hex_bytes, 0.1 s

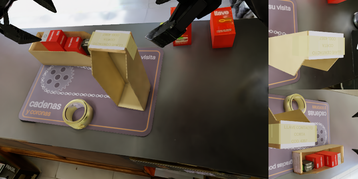R -50 331 334, -73 65 21, 27 -1 96, 94. L -308 359 403, 62 77 -17, -26 0 -97, 95. Camera 696, -21 86 46, 97 24 0

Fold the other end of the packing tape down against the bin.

done
